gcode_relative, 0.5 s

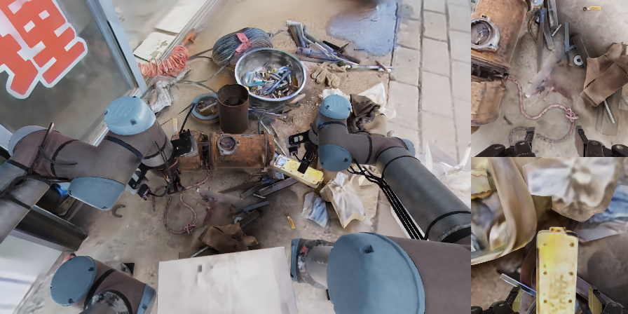R 366 -299 112, 3 4 -100, -82 57 0, 79. L 232 122 281, 7 -7 -100, -97 -24 -5, 48. Camera -88 -36 924, 52 -1 -85, -4 -100 -2

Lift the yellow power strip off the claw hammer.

T1 G91 G1 X0.8 Y1.2 Z-31.3 A0.0 B0.0 C0.0 S76.8
T2 G91 G1 X11.5 Y-112.5 Z-52.6 A-6.7 B-6.8 C1.7 S47.9
